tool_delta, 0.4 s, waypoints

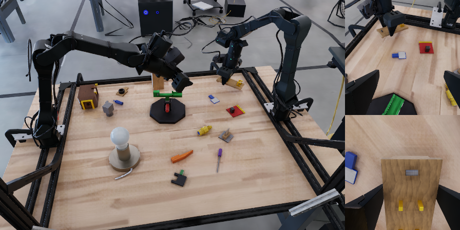R 258 676 959, -12 99 -7, 50 13 86, 60. L 47 532 773, 73 58 36, 43 2 -90, 79. Camera 726, 0 69 73, 100 0 0

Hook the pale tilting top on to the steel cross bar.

R502493498504502509459 L520513511507503494501
